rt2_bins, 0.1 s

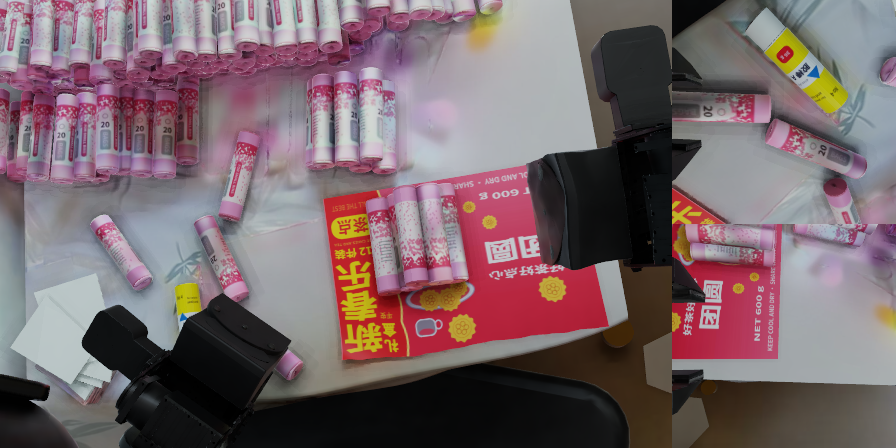R 328 -237 130, 22 24 -95, 19 -96 -20, 50. L 176 127 52, 35 7 -93, 78 -57 26, 42. Camera 141 -197 852, 22 28 -94, 6 -96 -27

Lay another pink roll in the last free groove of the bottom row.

0 128 128 128 128 128 128 134 129 129 123 128 128 128 153
